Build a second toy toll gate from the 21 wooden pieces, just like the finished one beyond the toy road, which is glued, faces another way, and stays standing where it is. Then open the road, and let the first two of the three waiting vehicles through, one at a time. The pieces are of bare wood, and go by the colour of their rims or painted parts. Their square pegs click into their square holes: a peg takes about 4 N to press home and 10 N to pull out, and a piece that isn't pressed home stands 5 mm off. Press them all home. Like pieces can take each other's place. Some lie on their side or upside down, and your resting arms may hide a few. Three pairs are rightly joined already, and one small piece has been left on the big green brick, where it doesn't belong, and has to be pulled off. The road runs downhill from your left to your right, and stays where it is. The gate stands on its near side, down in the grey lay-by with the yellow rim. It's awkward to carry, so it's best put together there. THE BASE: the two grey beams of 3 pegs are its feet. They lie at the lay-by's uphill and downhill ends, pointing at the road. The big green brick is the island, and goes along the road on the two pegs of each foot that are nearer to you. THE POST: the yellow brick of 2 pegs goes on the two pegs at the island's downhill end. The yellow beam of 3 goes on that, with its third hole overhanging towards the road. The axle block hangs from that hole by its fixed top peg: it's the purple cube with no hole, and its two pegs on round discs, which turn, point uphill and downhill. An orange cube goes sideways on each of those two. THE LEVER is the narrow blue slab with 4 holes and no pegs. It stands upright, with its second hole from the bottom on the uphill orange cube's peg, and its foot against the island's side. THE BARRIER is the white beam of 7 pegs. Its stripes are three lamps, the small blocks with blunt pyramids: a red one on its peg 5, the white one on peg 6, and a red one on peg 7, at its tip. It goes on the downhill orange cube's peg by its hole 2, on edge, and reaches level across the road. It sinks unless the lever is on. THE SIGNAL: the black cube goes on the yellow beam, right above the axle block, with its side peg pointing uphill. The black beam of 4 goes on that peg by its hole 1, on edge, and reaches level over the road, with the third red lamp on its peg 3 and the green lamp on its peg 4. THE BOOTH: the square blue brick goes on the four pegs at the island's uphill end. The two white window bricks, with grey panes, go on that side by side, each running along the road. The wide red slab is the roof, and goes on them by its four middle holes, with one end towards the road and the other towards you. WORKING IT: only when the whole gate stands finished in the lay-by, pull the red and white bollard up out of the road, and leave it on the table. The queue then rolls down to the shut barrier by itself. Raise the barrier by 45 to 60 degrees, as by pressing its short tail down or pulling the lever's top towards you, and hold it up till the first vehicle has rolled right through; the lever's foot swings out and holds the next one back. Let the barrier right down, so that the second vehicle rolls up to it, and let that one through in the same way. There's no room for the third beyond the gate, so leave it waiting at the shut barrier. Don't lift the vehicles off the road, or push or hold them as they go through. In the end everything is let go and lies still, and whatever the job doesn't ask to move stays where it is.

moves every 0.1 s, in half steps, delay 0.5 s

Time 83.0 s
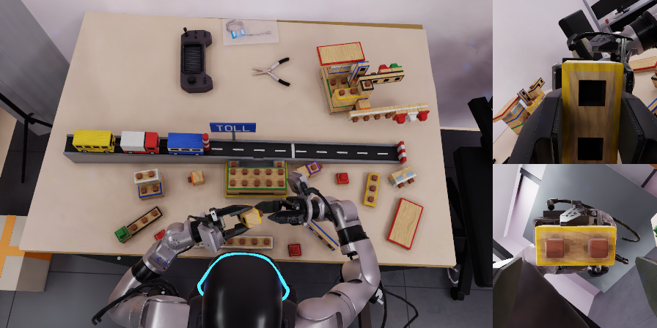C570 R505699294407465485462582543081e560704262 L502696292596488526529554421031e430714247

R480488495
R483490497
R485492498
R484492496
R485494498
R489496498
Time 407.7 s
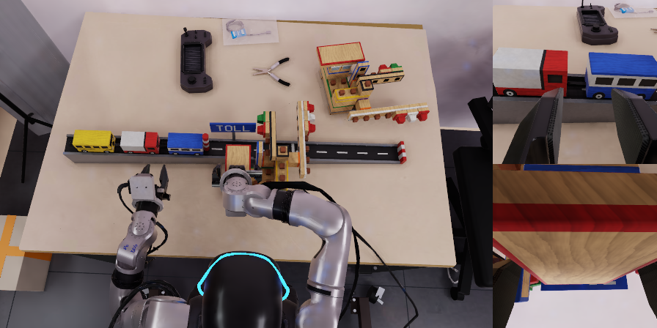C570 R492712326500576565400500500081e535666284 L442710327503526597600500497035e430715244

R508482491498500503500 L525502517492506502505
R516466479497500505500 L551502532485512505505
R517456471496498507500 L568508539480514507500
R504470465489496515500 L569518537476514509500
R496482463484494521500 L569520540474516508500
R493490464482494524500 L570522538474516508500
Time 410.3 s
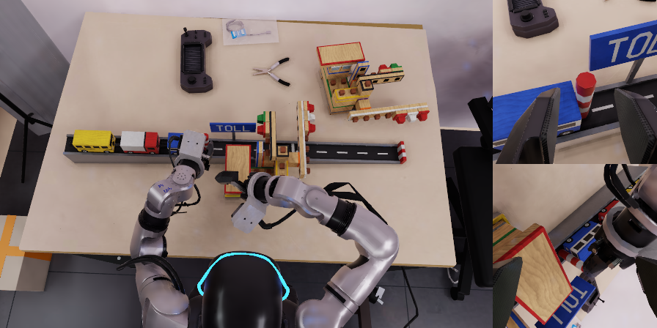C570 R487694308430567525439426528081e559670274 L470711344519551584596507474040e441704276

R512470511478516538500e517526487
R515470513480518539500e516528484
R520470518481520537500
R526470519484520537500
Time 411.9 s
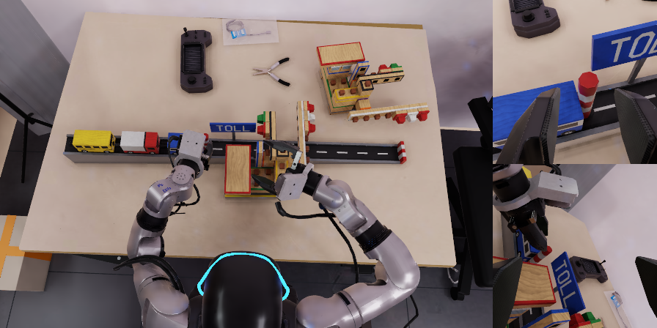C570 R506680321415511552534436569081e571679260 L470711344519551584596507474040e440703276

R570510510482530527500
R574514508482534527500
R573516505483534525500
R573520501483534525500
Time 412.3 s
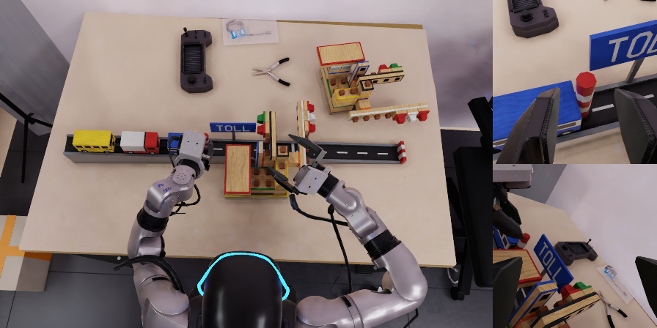C570 R518681325426504567557451566081e573679254 L470711344519551584596507474040e440703276

R575522497483534522500
R574528492481536521500
R574532487482536520500
R571540481480536519500
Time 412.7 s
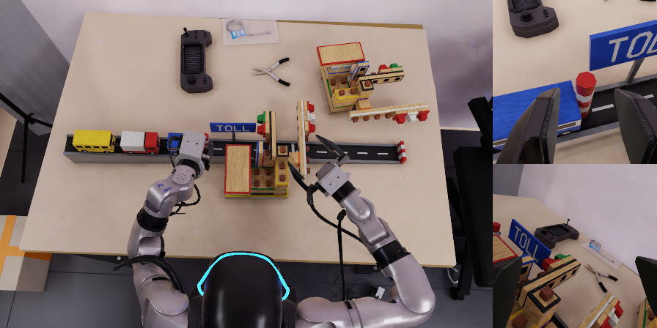C570 R531685327440502580576468557081e575676248 L470711344519551584596507474040e440703276

R570542475481538517500
R565546471479538516500
R562548469478538515500
R541534477485526510500
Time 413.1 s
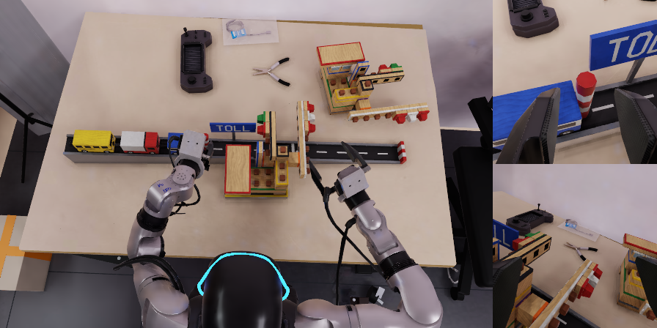C570 R545689326459505591589482541081e575672243 L470711344519551584596507474040e440703276

R533538479484524507500
R531544478483526506500
R532546477481526505500
R517542491486518504500
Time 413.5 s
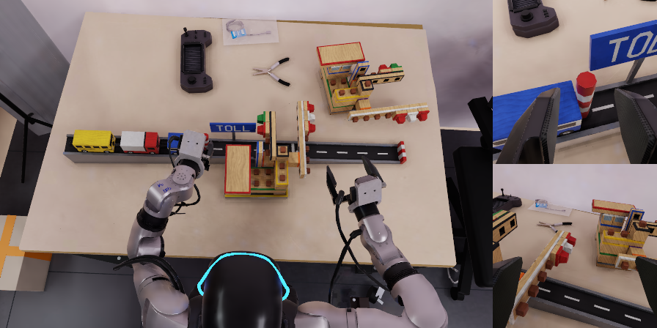C570 R556696322479513597597494522081e574668240 L470711344519551584596507474040e440703276

R506536501490512501500
R499536506491508499500
R499524506493508496500
R497522505494506499500
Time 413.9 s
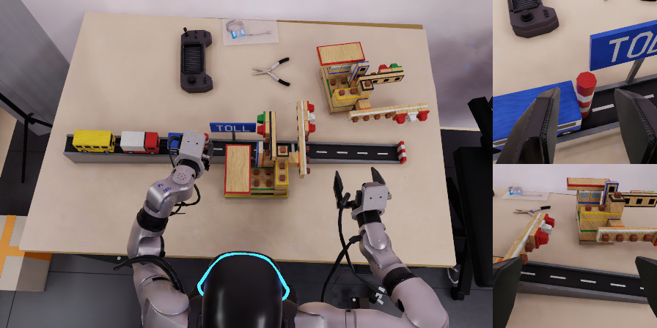C570 R562701320493520598600499508081e574667240 L470711344519551584596507474040e440703276

R497520505494504499500
R498522503495504497500
R498520503495504497500e504528500
R499516502495504497500e504522498
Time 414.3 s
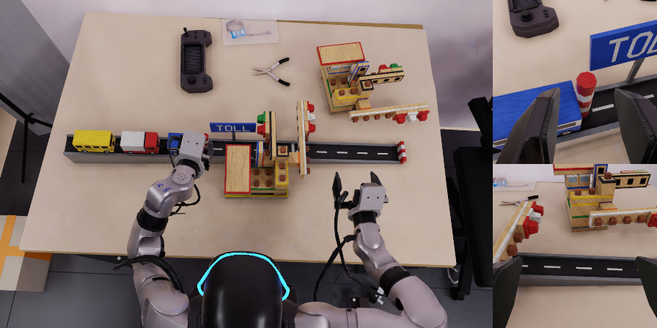C570 R562705321499523597600502501081e575670241 L470711344519551584596507474040e440703276

R502506501
R499496502
R499504497
R500504496
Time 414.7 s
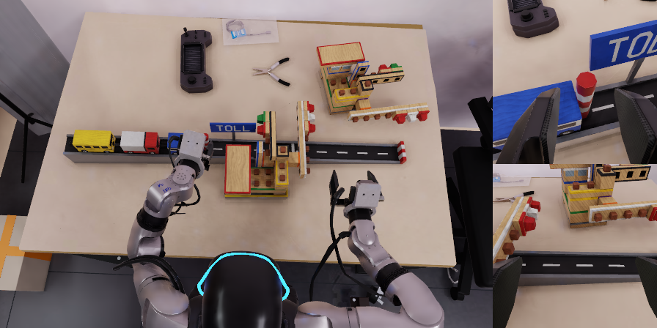C570 R561708322501525597600502498081e575674242 L470711344519551584596507474040e440703276

R500504496
R500504496
hold
hold
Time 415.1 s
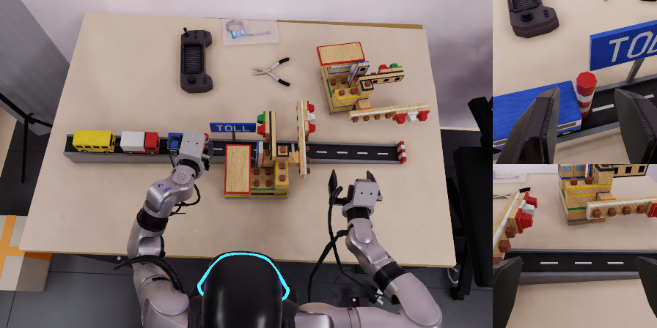C570 R561709323503526597600501497081e576676242 L470711344519551584596507474040e440703276

hold
hold
hold
L501516510
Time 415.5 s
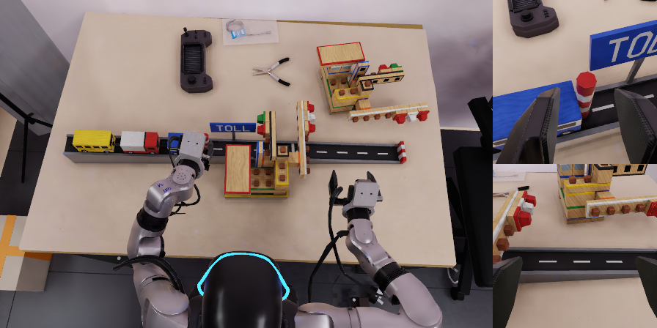C570 R561709323503526596600501497081e576676242 L470711344519551584596507474040e440703276

L503528518
L503534523
L502528517
L504524514
L506522510
L504520509
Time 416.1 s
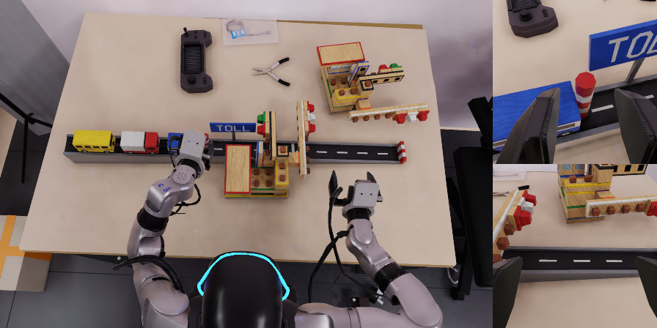C570 R561709322503527596600501497081e576676242 L470713345519551584596507474040e440703276

L504516509
L502514508
L505514507
L507512508
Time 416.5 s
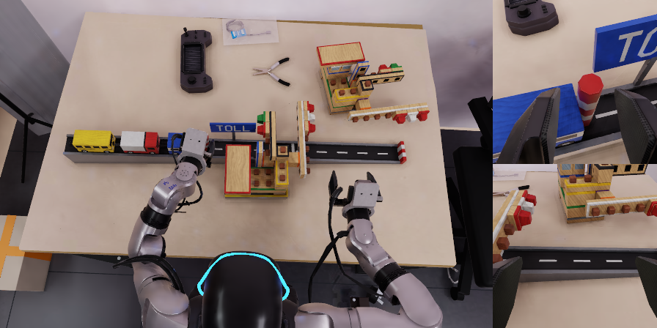C570 R561709322503527596600501497081e576676242 L470717348518551584596507475040e441704276

L506508506
L504504505
L503500502501502498460
L504500500500502500460
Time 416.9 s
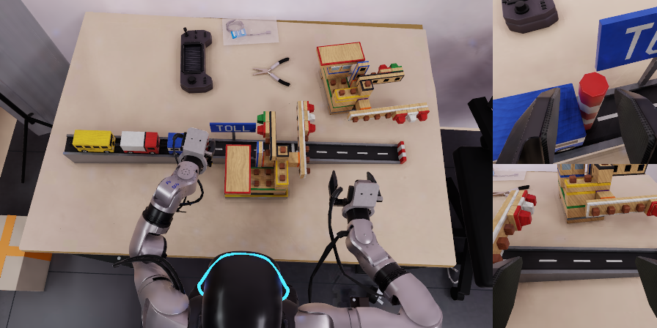C570 R561709322503527596600501497081e576676242 L470720350518552584597507475040e441704276

L504500500500502500475
L503500499500500500484
L503500499500500500484
L503500499500500500484
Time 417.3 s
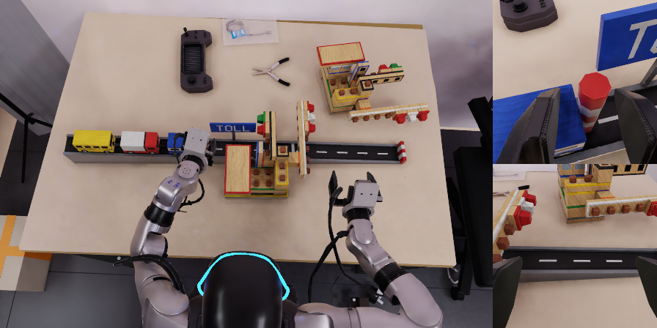C570 R561709322503527596600501497081e576676242 L471721350518552584597507475025e442704276

hold
hold
hold
hold
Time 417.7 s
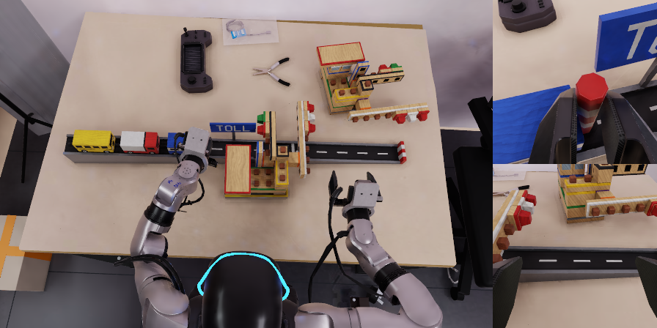C570 R561709322503527596600501497081e576676242 L471721350519551584596507474017e442704276

R482504503488490497460 L501486498
R464508507477480496460 L501474498
R451514509469474494460 L503448499
R450520506466474494460 L504428500
R468518503475482495465 L503442499
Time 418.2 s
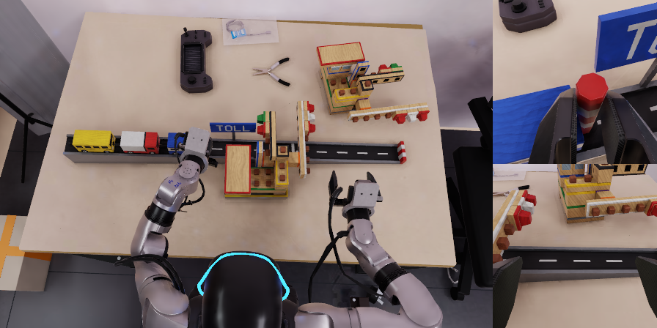C570 R561709322503527596600501497081e576675242 L471721350518551584596507475017e442704276

R477518500477484496482 L497444498
R474516501477484496500 L497436498
R467512504477482496500 L498418499
R467516504475482495500 L473452480
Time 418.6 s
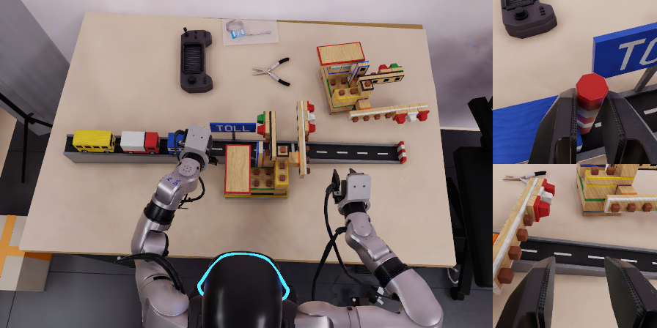C570 R554709324491539592599497511018e575675244 L472713350519551584596507474017e443701278

R468516503473480494500 L449484459497498498490
R471518502473482494500 L444498454
R473520498472482493500 L445502455502502497490e437510457
R469518501473480494500 L445516455e429510443
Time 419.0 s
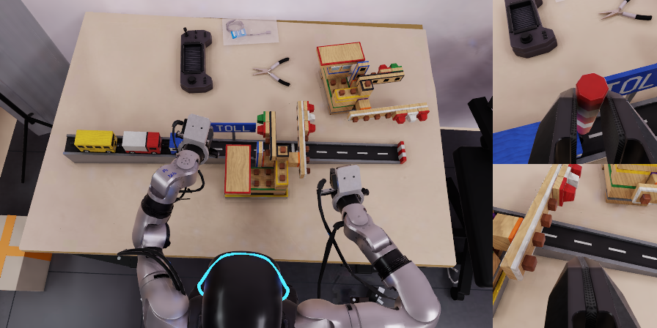C570 R548711325483551585597496522000e575676247 L473700351519550585596508474017e443697281

R472516500475482495500 L452520459501502494490
R474518501474482492500 L465522457502504492490
R471516502474482492500 L452522459504502493490
R471514502476482493500 L450520462503500495490
